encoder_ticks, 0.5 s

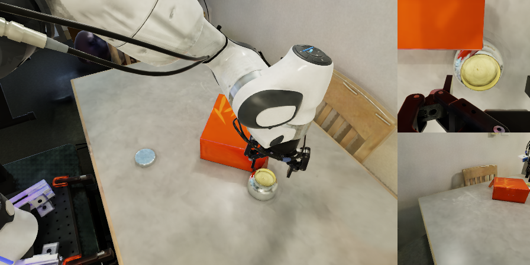R joints -17 35 4 -99 -4 134 122, 652 -154 96, 0 -1 -100, 71 -71 0, 87. Camera 310 -411 673, 30 59 -75, 89 -45 0
1854,2448,2098,920,2004,3577,3436,87

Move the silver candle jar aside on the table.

1856,2471,2097,900,2002,3618,3439,87
